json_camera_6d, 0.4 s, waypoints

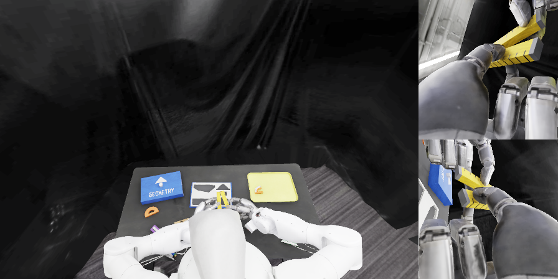R 95 350 1082, -100 1 2, -2 4 -100, 9, tips -40 -88 194, -39 -102 193, -22 -77 99, -3 -78 93, 16 -85 82. L 52 332 1081, 91 -41 -3, -1 -9 100, 9, tips -44 82 193, -45 99 191, -28 75 100, -8 77 94, 9 86 86. Camera 1231, -3 -66 -75
{"right": {"position": [0.095, 0.350, 1.082], "rotation": [0.015, 0.999, 0.042, -0.017, 0.042, -0.999], "gripper": 0.009, "thumb": [-0.040, -0.088, 0.194], "index": [-0.039, -0.102, 0.193], "middle": [-0.022, -0.077, 0.099], "ring": [-0.003, -0.078, 0.093], "little": [0.016, -0.085, 0.082]}, "left": {"position": [0.052, 0.332, 1.081], "rotation": [0.416, 0.905, 0.088, -0.009, -0.093, 0.996], "gripper": 0.009, "thumb": [-0.044, 0.082, 0.193], "index": [-0.045, 0.099, 0.191], "middle": [-0.028, 0.075, 0.100], "ring": [-0.008, 0.077, 0.094], "little": [0.009, 0.086, 0.086]}}

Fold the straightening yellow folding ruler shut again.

{"right": {"position": [0.090, 0.351, 1.079], "rotation": [-0.062, 0.998, 0.032, -0.022, 0.031, -0.999], "gripper": 0.000, "thumb": [-0.040, -0.087, 0.194], "index": [-0.039, -0.102, 0.193], "middle": [-0.022, -0.077, 0.099], "ring": [-0.003, -0.078, 0.093], "little": [0.016, -0.085, 0.082]}, "left": {"position": [0.057, 0.330, 1.077], "rotation": [0.476, 0.877, 0.068, 0.003, -0.079, 0.997], "gripper": 0.000, "thumb": [-0.044, 0.082, 0.193], "index": [-0.045, 0.098, 0.191], "middle": [-0.028, 0.075, 0.100], "ring": [-0.008, 0.077, 0.094], "little": [0.009, 0.086, 0.086]}}
